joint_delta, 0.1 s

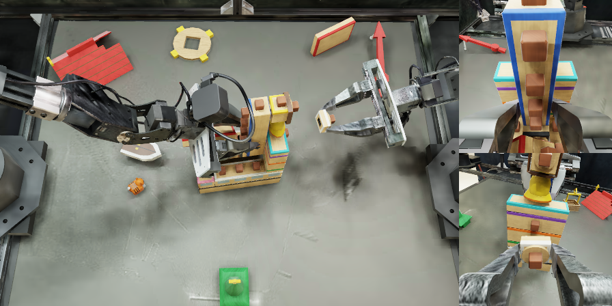R joints -49 -11 69 105 60 25, 84 -158 149, -21 94 -29, 96 25 12, 31. L joints 4 5 40 -11 -19 11, 58 -23 140, 14 -89 -43, -99 -15 -1, 31. Camera -267 12 839, 38 0 -92, 1 -100 0

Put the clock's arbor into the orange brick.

R528516539594507486469 L500500500500500500469
